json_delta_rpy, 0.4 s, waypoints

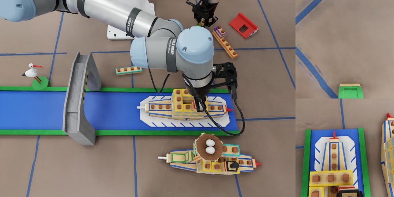R 589 224 187, 3 31 -95, 100 -8 1, 31. L 57 387 13, 0 1 -100, -69 -72 -1, 32. Camera 845 -9 791, -42 7 -91, 8 100 5

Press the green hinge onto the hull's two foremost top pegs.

{"right": {"position": {"x": -2.7, "y": 0.4, "z": -4.0}, "rotation": {"roll": -0.2, "pitch": 0.2, "yaw": 0.0}, "grip": 0.00}, "left": {"position": {"x": -0.1, "y": -0.4, "z": 29.1}, "grip": 0.00}}
